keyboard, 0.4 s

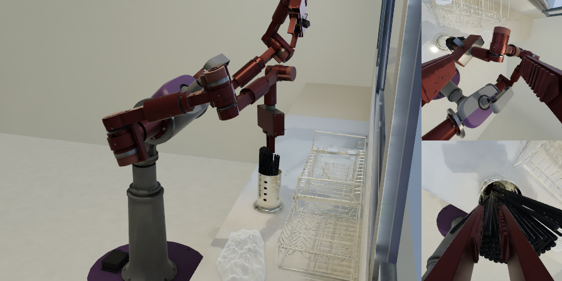R 230 689 1790, 5 100 -4, 27 -5 -96, 13. L 310 289 1934, -28 65 -71, -24 -76 -60, 71. Base. Camera 923, 0 34 94, 100 0 0

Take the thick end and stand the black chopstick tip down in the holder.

R> a4 r38 s4 x1
